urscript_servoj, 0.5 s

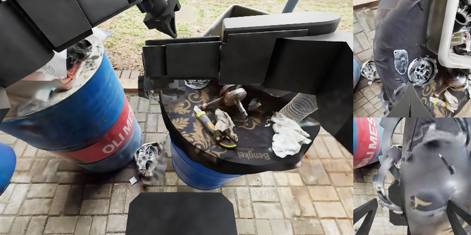R joints -71 -2 96 -77 -109 -74 46, 560 74 13, 12 1 -99, 7 -100 0, 99. L joints 76 -17 -77 58 99 13 -69, 713 34 138, 7 -48 -88, -38 -83 42, 0. Torso joints 63. Base. Camera 219 25 448, 50 0 -87, 0 -100 0
servoj([-1.2475, -0.0399, 1.6788, -1.3384, -1.9070, -1.2951, 0.8046]) # right
rq_move(3) # right
servoj([1.3293, -0.2967, -1.3389, 1.0136, 1.7293, 0.2350, -1.2018]) # left
rq_move(255) # left
set_torso([0.063])
set_base([0.000, 0.000, 0.0000])

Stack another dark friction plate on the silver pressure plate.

servoj([-1.2573, -0.0509, 1.6871, -1.2987, -1.9053, -1.2602, 0.8115]) # right
rq_move(0) # right
set_base([0.000, 0.000, -0.0008])
